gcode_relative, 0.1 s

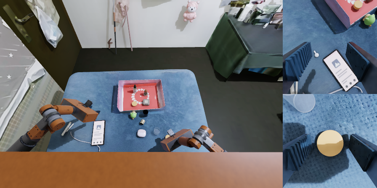R 286 -172 21, 33 17 -93, 47 -88 1, 58. L 407 271 155, 43 -26 -86, -52 -85 0, 52. Base. Head 0 57. Camera 63 2 857, 54 -1 -84, 0 -100 1

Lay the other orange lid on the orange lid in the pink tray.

T1 G91 G1 X0.2 Y0.1 Z-1.0 A0.0 B0.0 C0.0 S18.4
T2 G91 G1 X0.0 Y0.0 Z0.0 A0.0 B0.0 C0.0 S52.6
